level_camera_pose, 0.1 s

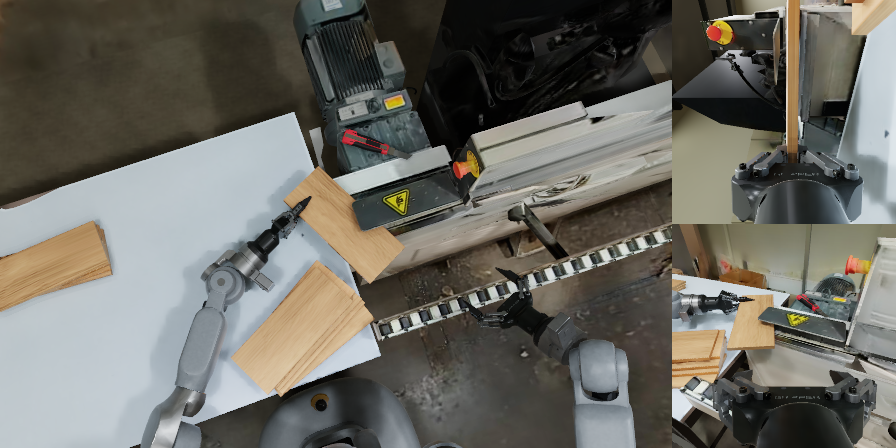R 310 1211 160, -56 57 60, 74 1 67, 102. L -72 1336 385, 69 0 73, 0 100 0, 11. Camera 1422, 0 97 24, 100 0 0
R577803290444557560574501567102 L482834346569500573500600500011

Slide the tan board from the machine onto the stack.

L482834346569499573500600500000
